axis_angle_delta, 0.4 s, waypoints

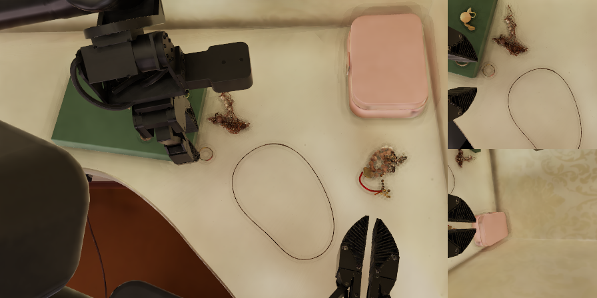R 257 -220 200, 95 16 -28, 16 -99 -3, 8. L 328 53 78, 5 -13 -99, -89 -45 2, 35. Camera 68 -185 870, 31 22 -93, 38 -92 -9

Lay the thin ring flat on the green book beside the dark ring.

right position: 0.0 0.0 0.0; gripper: 0.7
left position: 1.3 -1.6 -2.1; rotation: 0.74 0.19 -0.64 8.8; gripper: 3.6
